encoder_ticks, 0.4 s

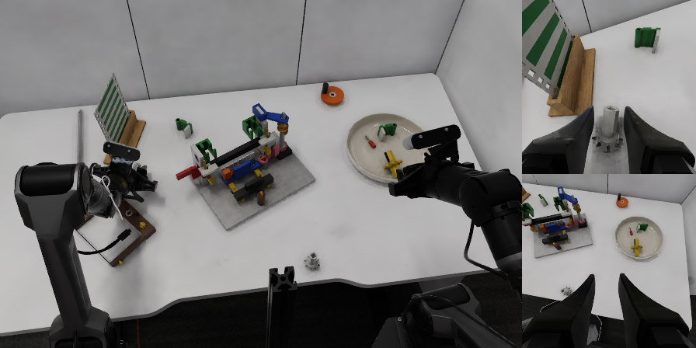R joints 11 38 -48 3 58 -4, 197 -271 299, 68 16 -71, 21 -98 -2, 26. L joints -1 117 -44 18 -34 2, 448 264 32, 78 -18 -60, -32 -94 -14, 32. Camera -291 43 1039, 57 -6 -82, -10 -99 0
2176,2480,1503,2080,2713,2007,26,2036,3379,1547,2255,1667,2070,32

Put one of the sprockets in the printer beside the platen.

2176,2480,1503,2080,2713,2007,26,2033,3379,1539,2263,1664,2070,33
